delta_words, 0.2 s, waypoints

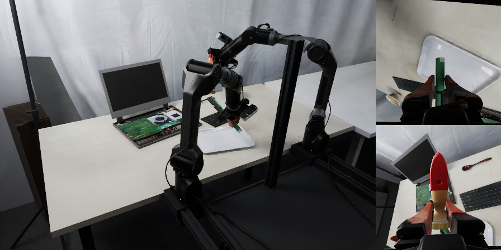R 109 359 1213, -62 68 40, 78 46 43, 25. L 196 553 1042, 14 94 32, -77 30 -56, 18. Camera 665, 0 48 88, 100 0 0

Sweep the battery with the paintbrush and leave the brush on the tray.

R right 29 down 10 near 18 tipnear 2 tipright 1 close 25 L close 18
